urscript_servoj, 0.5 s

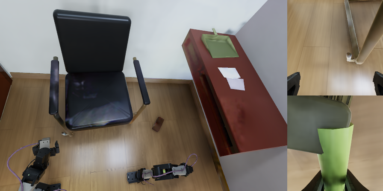R joints -93 96 64 -62 0 8, -12 -624 80, 1 6 -100, -98 20 0, 22. L joints -22 52 59 -45 -20 -14, 277 301 291, 82 4 -58, 4 -100 -1, 90. Camera 6 -2 1460, 46 -30 -84, -15 -95 26
servoj([-1.6181, 1.6710, 1.1239, -1.0766, -0.0062, 0.1483]) # right
rq_move(192) # right
servoj([-0.3789, 0.9018, 1.0241, -0.7825, -0.3446, -0.2414]) # left
rq_move(0) # left

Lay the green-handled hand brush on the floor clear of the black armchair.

servoj([-1.9382, 1.9197, 1.2360, -0.8948, 0.0036, -0.2235]) # right
rq_move(222) # right
